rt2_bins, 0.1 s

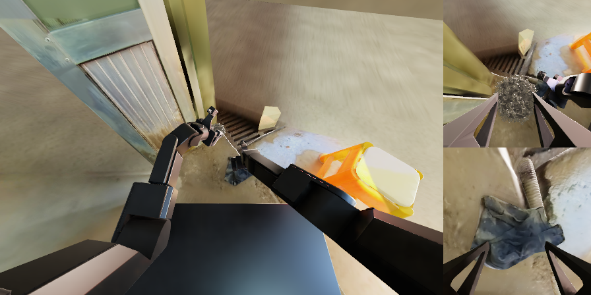R 524 -91 57, 17 2 -99, 17 -99 1, 99. L 594 54 271, 57 -52 -64, -68 -73 0, 57. Base. Camera 216 25 790, 49 1 -87, 1 -100 0

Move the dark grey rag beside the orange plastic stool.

0 128 131 128 129 128 128 3 128 128 128 128 128 128 126 128 128 128
